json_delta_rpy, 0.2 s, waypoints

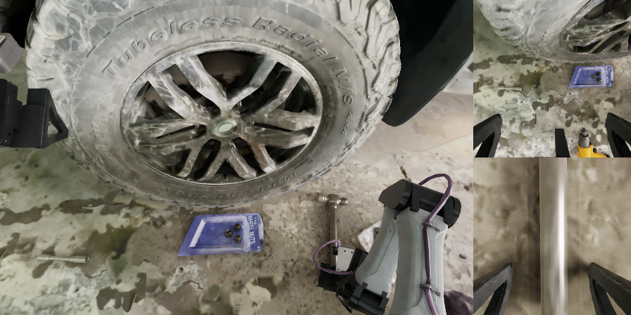R 220 -317 15, 41 -8 -91, -21 -98 -1, 66. L 272 273 617, 47 1 -88, 2 -100 0, 90. Camera 45 -3 872, 59 -1 -81, -1 -100 1

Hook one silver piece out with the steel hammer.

{"right": {"position": {"x": 2.4, "y": -0.9, "z": 1.3}, "rotation": {"roll": -0.2, "pitch": -0.3, "yaw": 0.0}, "grip": 0.69}, "left": {"position": {"x": 0.1, "y": 0.0, "z": 0.1}}}
